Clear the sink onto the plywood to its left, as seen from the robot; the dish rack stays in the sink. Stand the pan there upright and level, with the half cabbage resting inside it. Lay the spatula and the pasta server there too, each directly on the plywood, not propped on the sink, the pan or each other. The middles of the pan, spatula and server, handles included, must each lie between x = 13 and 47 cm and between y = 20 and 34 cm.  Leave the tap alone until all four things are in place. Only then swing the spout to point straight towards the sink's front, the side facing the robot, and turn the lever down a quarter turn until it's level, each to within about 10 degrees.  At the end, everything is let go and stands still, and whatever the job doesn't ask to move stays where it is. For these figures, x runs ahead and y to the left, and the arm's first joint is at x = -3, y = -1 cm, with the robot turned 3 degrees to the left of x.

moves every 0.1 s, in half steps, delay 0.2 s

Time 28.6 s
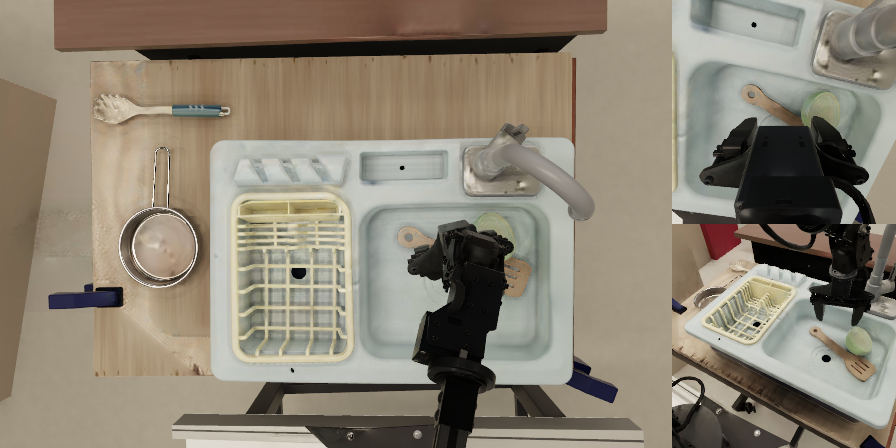C594 R521676235500599511403503474052

R536504503502496501500
R525498506
R523498505
R523498505503498499500
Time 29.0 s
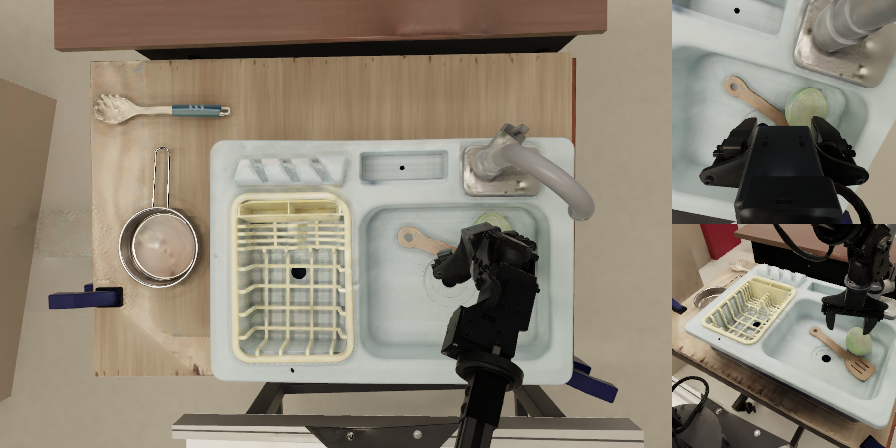C594 R527679234498599510404501471052

R522500502
R521498504503498499500
R522498506
R523498505
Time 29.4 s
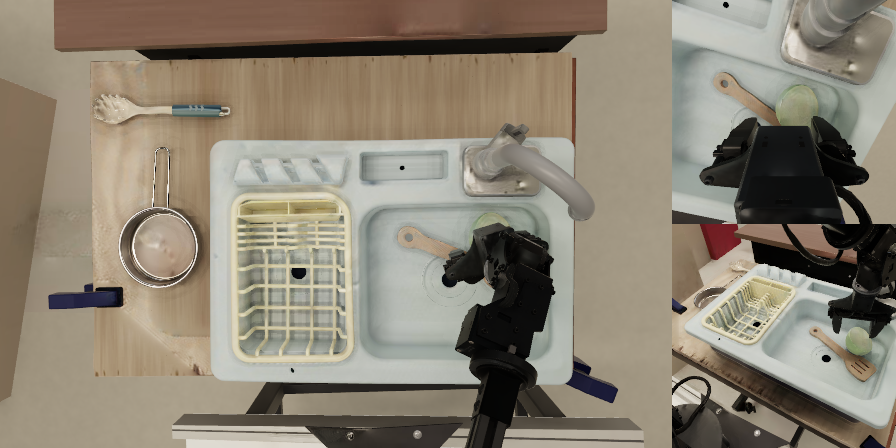C594 R530679234498599510405501469052

R516498505
R511496505
R507496504
R506494506
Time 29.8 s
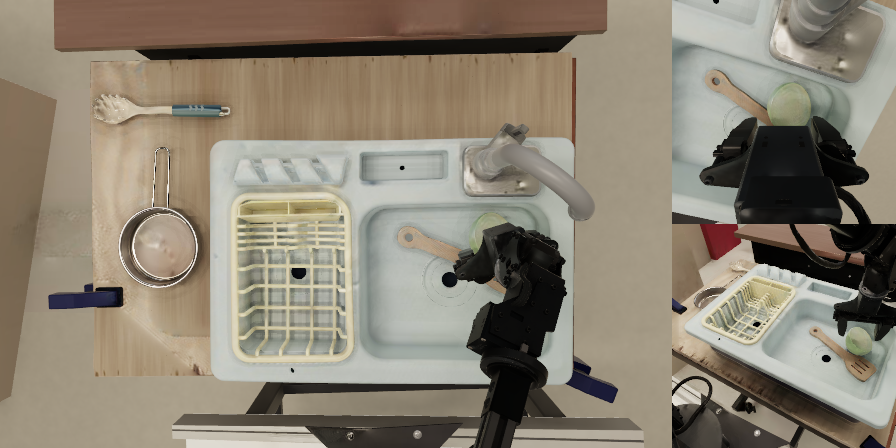C594 R532680234498599511405501469052

R507494504
R507494504
R505498503
R503498502
hold
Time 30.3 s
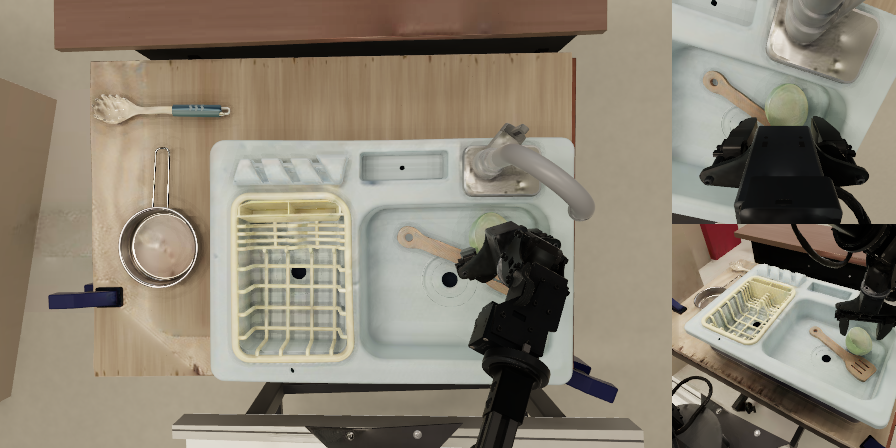C594 R532679235498599512405502470052

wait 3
R496520500500498500500
R490538501
R488546500
R486546496
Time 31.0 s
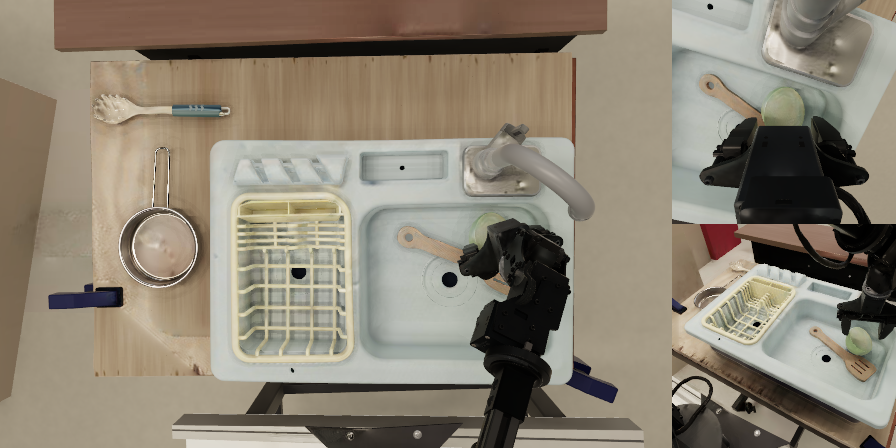C594 R533681237500599515405504470052

R488540497
R490536497
R490528497
R490522497
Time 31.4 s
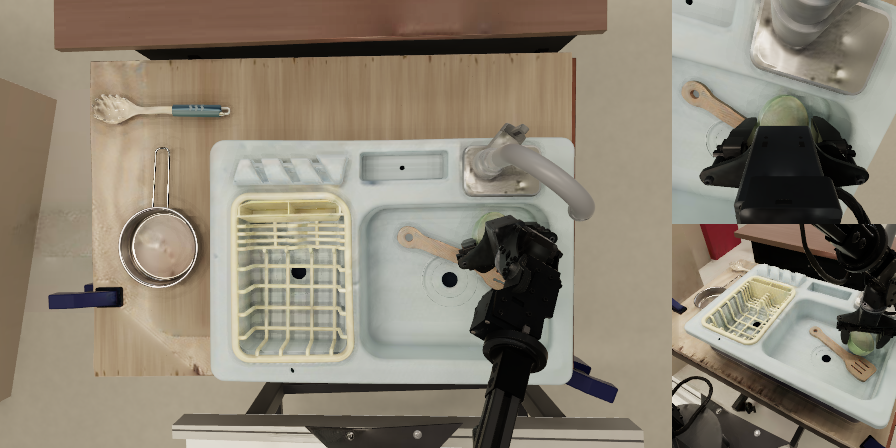C594 R533688237500599514404504471052

R491516495498498503494
R491510495498498503494
R494504494497498501488
R494504494498498499488
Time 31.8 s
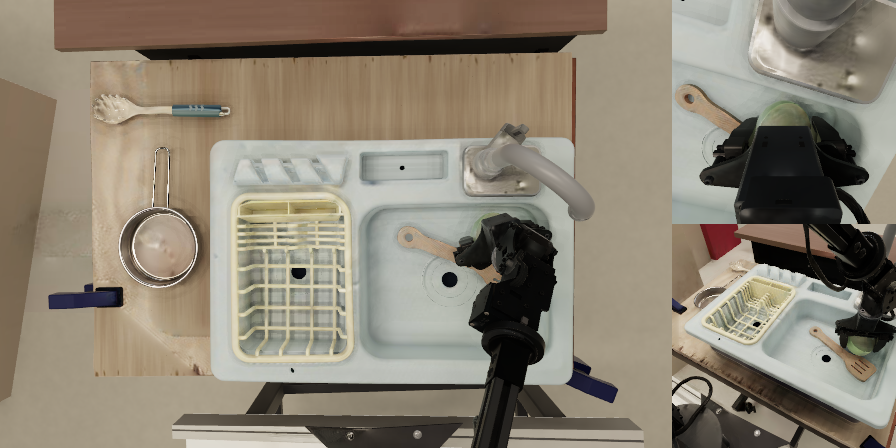C594 R533691237498599514405503470049

R493504496497498501488
R494504494497498501488
R496504495497500501494
R496504495497500501494
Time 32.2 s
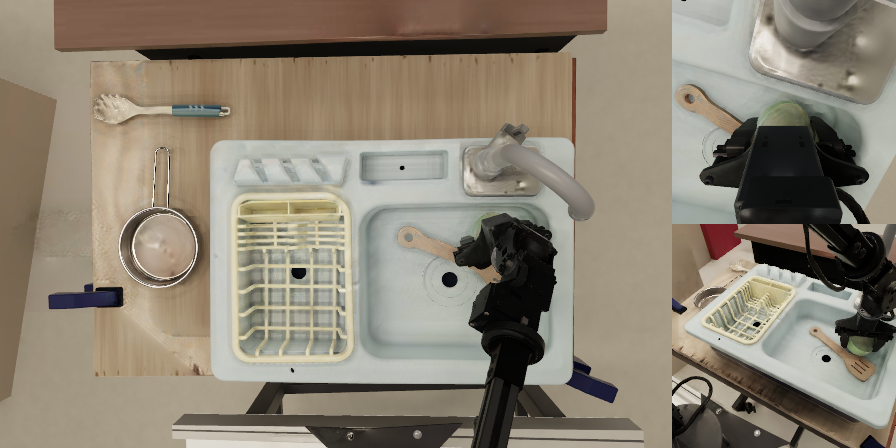C594 R533691237498599514405503470047

R499484497498500499494
R501464498500500500504
R499444502
R499430506
